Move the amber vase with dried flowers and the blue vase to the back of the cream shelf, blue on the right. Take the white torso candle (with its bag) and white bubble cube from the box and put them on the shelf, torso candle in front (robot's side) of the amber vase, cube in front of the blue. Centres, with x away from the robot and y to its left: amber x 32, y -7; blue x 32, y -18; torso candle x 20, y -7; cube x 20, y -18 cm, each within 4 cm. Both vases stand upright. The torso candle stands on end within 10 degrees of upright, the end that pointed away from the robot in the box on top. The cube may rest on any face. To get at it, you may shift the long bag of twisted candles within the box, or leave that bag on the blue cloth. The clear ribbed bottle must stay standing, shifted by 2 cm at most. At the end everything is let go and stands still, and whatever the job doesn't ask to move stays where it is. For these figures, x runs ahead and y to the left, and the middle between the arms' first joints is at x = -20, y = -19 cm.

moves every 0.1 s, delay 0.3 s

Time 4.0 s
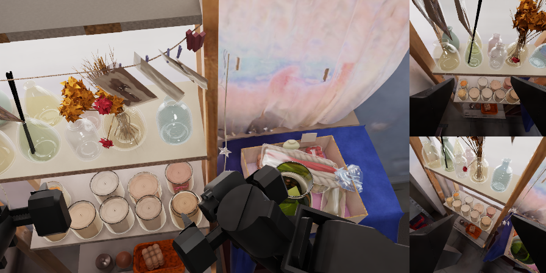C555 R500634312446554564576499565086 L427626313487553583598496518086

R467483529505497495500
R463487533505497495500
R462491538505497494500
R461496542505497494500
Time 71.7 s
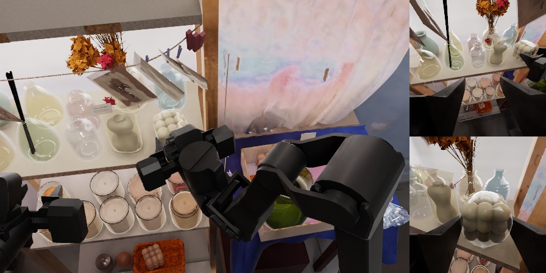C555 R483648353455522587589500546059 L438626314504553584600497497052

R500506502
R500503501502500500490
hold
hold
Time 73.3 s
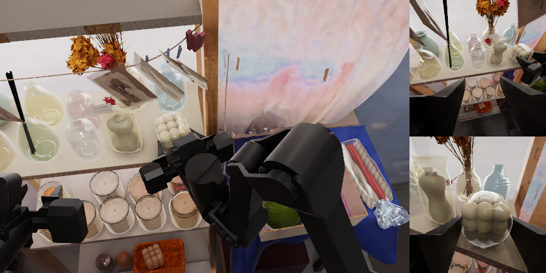C555 R483653355456515588589499545059 L438626314504553584600497497052

R499504501
R499503500
R500503500
R500504500
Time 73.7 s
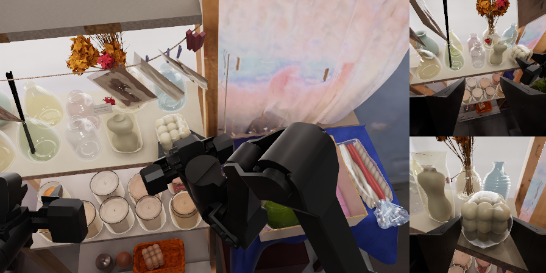C555 R483654355456515588589499545059 L438626314504553584600497497052

R500503500
R500504500
R500500500
R500500500
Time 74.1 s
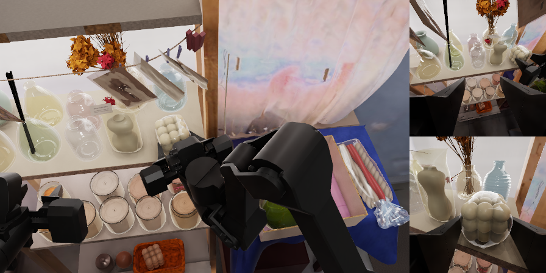C555 R483655355455514588589499545059 L438626314504553584600497497052

hold
hold
R501502500
R500502500500500500514
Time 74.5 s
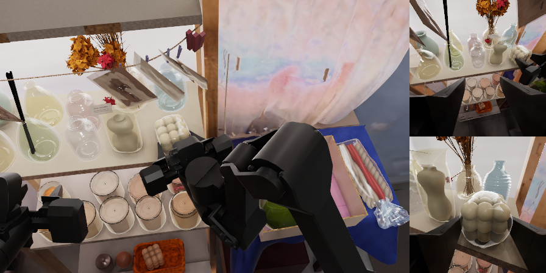C555 R483655355455514588589499545059 L438626314504553584600497497052

R500501500500500500512
R501501500500500500511
hold
hold
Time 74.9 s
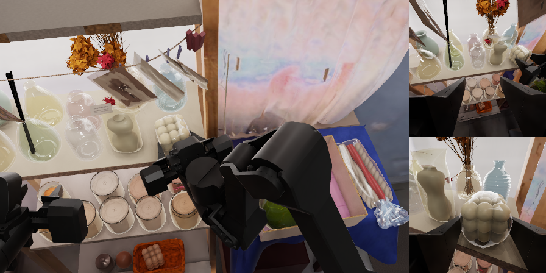C555 R483655355455514588589499545066 L438626314504553584600497497052

hold
hold
R505492488497499498500
R510484477494497497500
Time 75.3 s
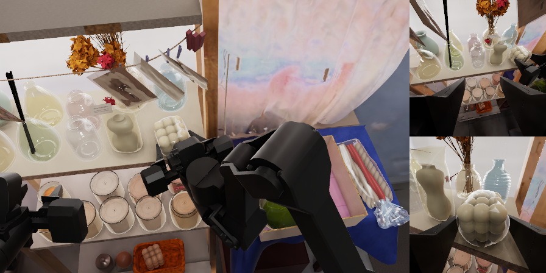C555 R483656355456514588589499545069 L438626314504553584600497497052

R512480470491496496500
R513480470490496495500
R512479467489496494500
R513480466488496493500
R513479465488495492500
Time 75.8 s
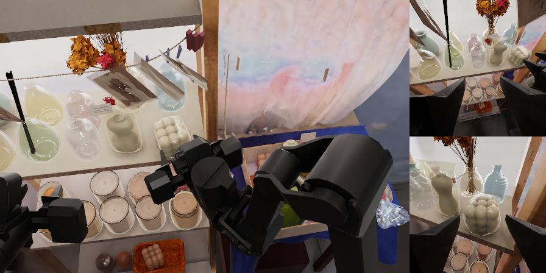C555 R487649346453524585588499548069 L438626314504553584600497497052

R514478465488495492500
R508486479493497496500
R503496493497499499500
hold
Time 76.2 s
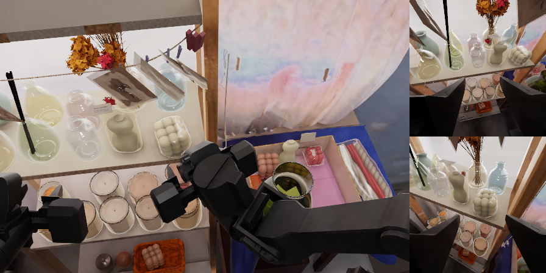C555 R492640333452542577584499554069 L438626314504553584600497497052

hold
hold
hold
hold
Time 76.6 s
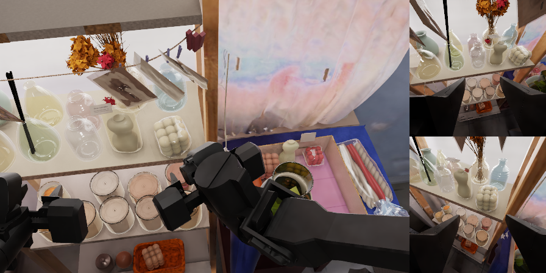C555 R493638329451547574583500555069 L438626314504553584600497497052

hold
hold
hold
hold
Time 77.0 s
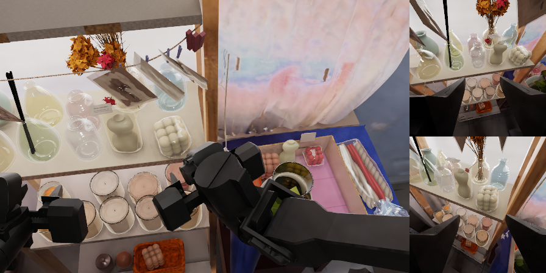C555 R493638329451547574583500555069 L438626314504553584600497497052

hold
hold
hold
hold
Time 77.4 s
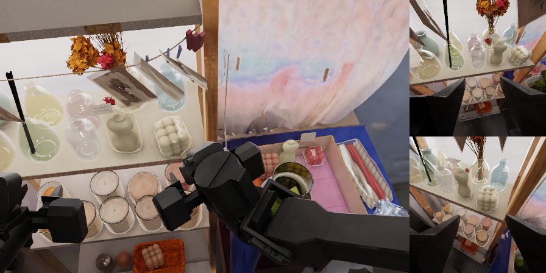C555 R493638329451547574583500555069 L438626314504553584600497497052

hold
hold
hold
hold
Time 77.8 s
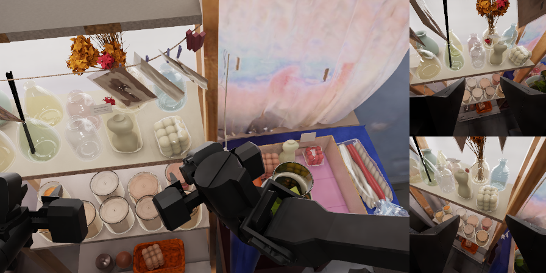C555 R493638329451547574583500555069 L438626314504553584600497497052

done
